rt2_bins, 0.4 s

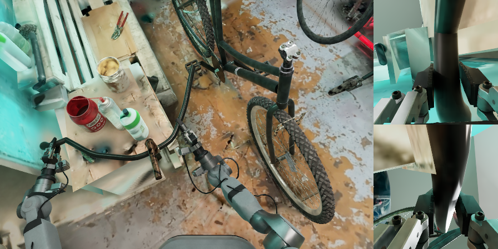R 561 119 22, 75 55 37, -19 -35 92, 24. L 470 652 14, 96 14 -24, -23 -5 -97, 27. Camera 147 -9 997, 38 8 -92, 3 -100 -8

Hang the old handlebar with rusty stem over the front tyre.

0 127 123 135 128 136 128 255 124 123 139 128 137 130 255
